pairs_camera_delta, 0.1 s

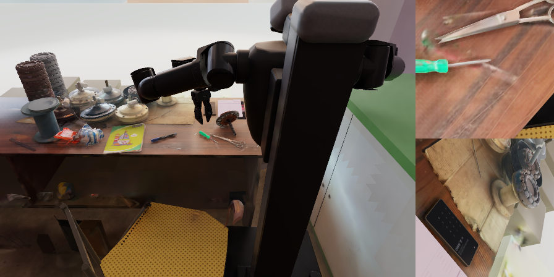R 212 -250 1413, -77 14 62, 59 -20 78, 92. L -16 -86 1363, 12 90 42, -75 36 -55, 34. Camera 800, 0 -82 -57

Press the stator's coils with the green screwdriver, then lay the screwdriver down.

R: position x=-30 y=+73 z=-20 rotation rx=-9.0 ry=+3.3 rz=-1.3 | L: grip=-1
